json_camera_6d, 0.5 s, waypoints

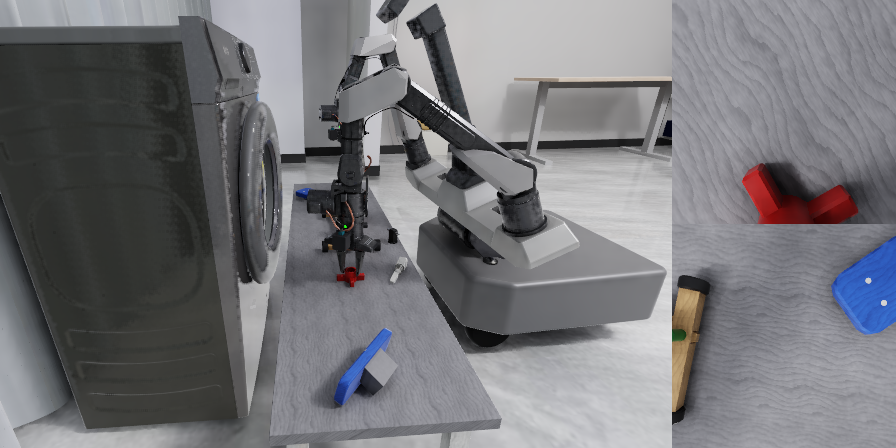R 43 -234 1369, 0 93 37, -26 -35 90, 45. L 36 110 899, 0 93 37, -90 -16 39, 28. Camera 770, -1 -93 -37
{"right": {"position": [0.043, -0.234, 1.369], "rotation": [-0.967, 0.098, -0.236, -0.256, -0.354, 0.899], "gripper": 0.045}, "left": {"position": [0.036, 0.110, 0.899], "rotation": [-0.426, 0.338, -0.839, -0.905, -0.162, 0.394], "gripper": 0.028}}

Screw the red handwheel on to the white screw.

{"right": {"position": [0.013, -0.151, 1.275], "rotation": [-0.837, 0.107, -0.537, -0.543, -0.298, 0.785], "gripper": 0.037}, "left": {"position": [0.035, 0.073, 0.884], "rotation": [-0.426, 0.337, -0.839, -0.905, -0.164, 0.394], "gripper": 0.000}}
